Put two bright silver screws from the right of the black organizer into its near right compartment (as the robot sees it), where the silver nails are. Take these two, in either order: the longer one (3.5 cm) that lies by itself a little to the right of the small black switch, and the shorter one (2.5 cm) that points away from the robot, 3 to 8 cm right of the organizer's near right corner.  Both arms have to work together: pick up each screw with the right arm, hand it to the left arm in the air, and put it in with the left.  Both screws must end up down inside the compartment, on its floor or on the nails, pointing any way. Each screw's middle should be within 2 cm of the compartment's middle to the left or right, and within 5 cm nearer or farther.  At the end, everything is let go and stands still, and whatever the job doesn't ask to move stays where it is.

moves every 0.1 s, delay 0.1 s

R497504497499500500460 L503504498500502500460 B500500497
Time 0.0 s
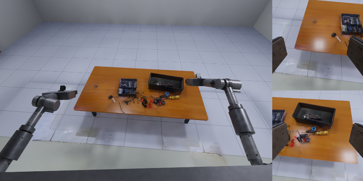C548 R601661412501567574600502497078e605622266 L387667397499566575600499502078e384624249 E500548

R491507495498499500460 L508504497500505500460
R489509494497499500460 L510505497500505500468
R489508495497499500470 L509505497501505501486
R490509495497499500485 L509505497501505501494
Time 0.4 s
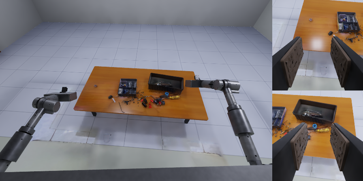C548 R599664410500570572600502498018e603623265 L391670396505566575600497496031e383624248 E500548

R490509494497500500495 L509505496500505501500
R489509494497500500500 L510505496500505500500
R489508494497499500500 L510505496500505500500
R490508494497499500500 L509506496500505501500
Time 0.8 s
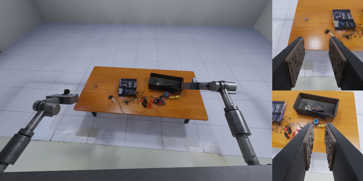C548 R595669407500573568600502498013e602623265 L395673394510566574599497489030e381623246 E500548

R490509494497499500500 L509506497500505501500
R489509494497499500500 L510506496500506500500
R490508495497499500500 L509504497501505500500
R490508495497499500500 L508505497501505501500
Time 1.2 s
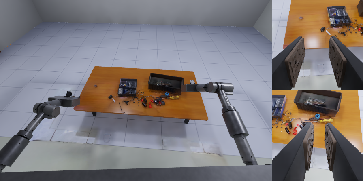C548 R592673404499576565600502499013e600623265 L398676392515566573598497483030e378623245 E500548

R490508495497500500500 L510506496500505501500
R489508494497499500500 L510506496500505500500
R489508494497499500500 L510505497501505500500
R489509494497499500500 L509505496500505501500
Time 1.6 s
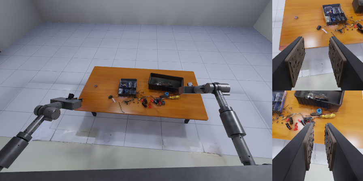C548 R589677402499579561600502499013e599623265 L401680390520566572597497476030e375622245 E500548

R489509494497499500500 L510506496500506501500
R490509495497499500500 L510506496501506501500
R490507495 L509505497500505500500
R490507495498500500500 L509505497500505500500
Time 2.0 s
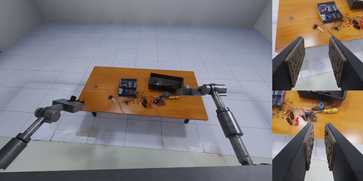C548 R585681399498582558600502500013e597623265 L404683388525567570595497469030e372621245 E500548

R490509494497500500500 L509505497501505501500
R490509494496499500500 L510505496501505501500
R489508495497499500500 L510506496500505500500
R489508495497499499500 L510506496500505500500
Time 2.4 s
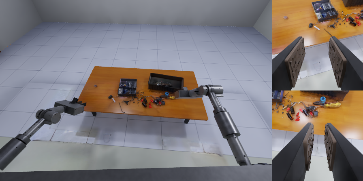C548 R582685396498584554600502500013e595623266 L408686386529567569593498463030e369620245 E500548

R489509494497499499500 L510506496500506501500
R489508494497499500500 L511506496500506501500
R491507495 L509505497501505500500
R491507495498499500500 L510505497501505500500
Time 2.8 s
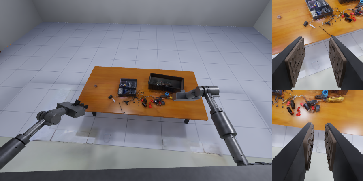C548 R579689394498587550600502500013e594622266 L411689384534567566590498457030e366619246 E500548

R490508494497499500500 L510506496500505501500
R489508495497499500500 L510506496500505501500
R490508495497499500500 L510505496500505500500
R490509494497500500500 L511505496500506500500
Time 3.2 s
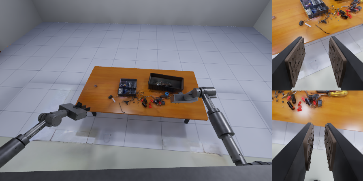C548 R576694391498589546600502501013e592622267 L414693381538567564587497451030e364617248 E500548

R490509494497500500500 L510506496501506501500
R489508495497499500500 L510506497501505501500
R490507496497499500500 L510506497500505500500
R490507495497499500500 L510505497500505500500
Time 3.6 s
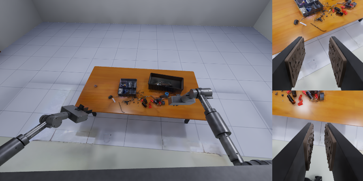C548 R573698388498591541600502501013e591622268 L417697379542568561584498445030e361616250 E500548

R490508494497499500500 L510505496501505500500
R490508494497499499500 L511506495501506500500
R490508495497499499500 L510506496500506501500
R489508495497499500500 L510506497500505501500
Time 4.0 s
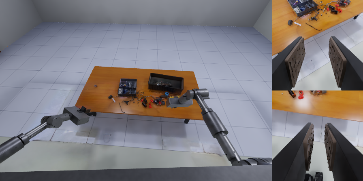C548 R569702386498593537600501502013e589622269 L420700377546568558580498440030e358614253 E500548

R489508495 L511506496500505500500
R490508494498499500500 L511506495500506500500
R491508495497499500500 L510505497501505501500
R490507496497499500500 L510505497501505501500
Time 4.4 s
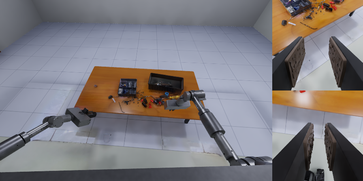C548 R566706383498594533600502503013e588621270 L423703375549568555576498435030e356613256 E500548

R490508495497499500500 L511506495500506500500
R490508494497500500500 L510506496500506500500
R490508494497500499500 L510506497500505500500
R489508495497499499500 L511506496500505500500
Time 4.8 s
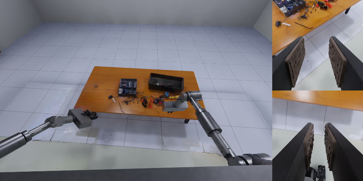C548 R563710380498596528600501502013e586620272 L427707373553568551571498429029e356612260 E500548

R489508495497499500500 L511506495501506500500
R490508495497499500500 L511507495501506500500
R491507495 L510506496500505500500
R491507495498499500500 L510505496500505500500
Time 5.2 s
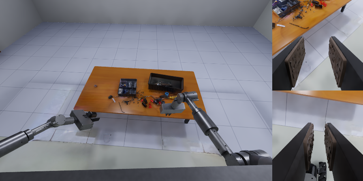C548 R559714377498597524600501503013e585619274 L429710372556568548566499425029e357612262 E500548

R490508495497499500500 L511506496500505500500
R489508495497499500500 L511507496500505500500
R489508495497499500500 L512506495500505500500
R490508495497499500500 L512506495500505500500
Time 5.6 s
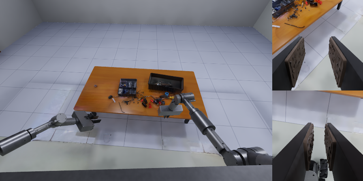C548 R556719374498598519600501504013e583618277 L432713369558568544561499421029e359613264 E500548

R490508496497499500500 L512506496501506501500
R490508496497499499500 L511506496501506500500
R491506496 L510505496500505500500
R491506496498499500500 L510505496500505500500
